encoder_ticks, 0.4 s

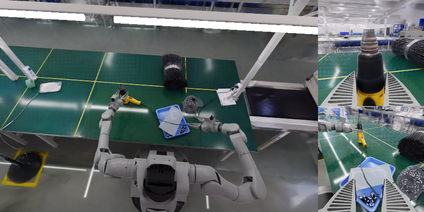R joints -101 -63 34 -126 44 -40 49, 454 -215 231, 46 67 -58, 82 -57 0, 69. L joints 61 31 -3 -75 -26 8 -20, 748 393 148, 96 -18 -22, -18 -98 0, 71. Camera -175 7 1374, 55 3 -84, 8 -100 1
902,1337,2431,614,2552,1594,2601,69,2746,2400,2018,1195,1755,2145,1818,71

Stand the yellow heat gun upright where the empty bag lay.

902,1337,2431,614,2552,1594,2601,69,2743,2398,2020,1205,1757,2134,1816,111
